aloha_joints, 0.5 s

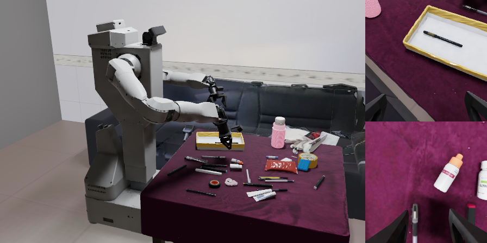R joints -71 -42 93 99 -128 -33 -55, 607 -80 99, 32 13 -94, 23 -97 -5, 46. L joints -31 57 22 -120 32 34 44, 448 358 188, 50 -57 -65, -75 -66 0, 89. Torso joints -505. Base. Head 0 60. Camera 922 -1809 880, -31 89 -34, 95 33 0
[-0.545, 0.995, 0.381, -2.088, 0.560, 0.598, 0.767, 0.99, -1.243, -0.735, 1.630, 1.724, -2.236, -0.580, -0.953, 0.51, -0.505, 0.000, 0.000, 0.000, 0.000, 1.048]

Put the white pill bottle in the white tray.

[-0.545, 0.995, 0.381, -2.088, 0.560, 0.598, 0.767, 0.99, -1.237, -0.810, 1.606, 1.693, -2.180, -0.639, -0.899, 0.57, -0.505, 0.000, 0.000, 0.000, 0.000, 1.048]
